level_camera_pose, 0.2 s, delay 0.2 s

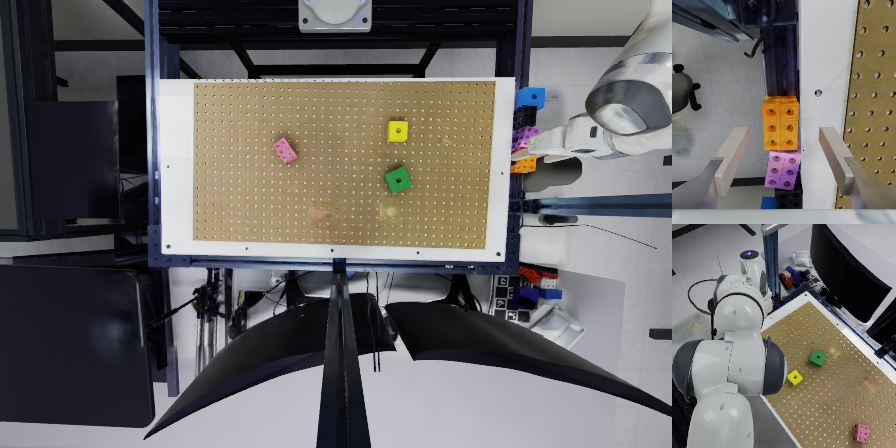R 551 642 151, -1 100 1, -100 -1 6, 79. Camera 694, -1 100 -6, 100 1 0
R638660288499600501400499506079

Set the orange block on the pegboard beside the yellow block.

R638669287500600500400500506080
